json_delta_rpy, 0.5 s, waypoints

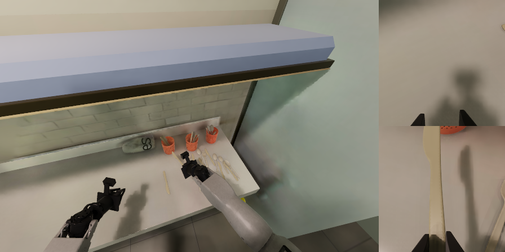R 583 90 86, 60 45 -66, 58 -81 -4, 12. L 410 396 159, 76 -15 -64, -19 -98 0, 24. Base. Camera 157 61 849, 72 0 -70, 0 -100 0

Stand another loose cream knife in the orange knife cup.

{"right": {"position": {"x": 29.9, "y": 4.7, "z": 71.6}, "rotation": {"roll": -17.5, "pitch": -16.6, "yaw": 23.5}, "grip": 0.07}, "left": {"position": {"x": -0.1, "y": 0.0, "z": -0.2}, "grip": 0.28}}
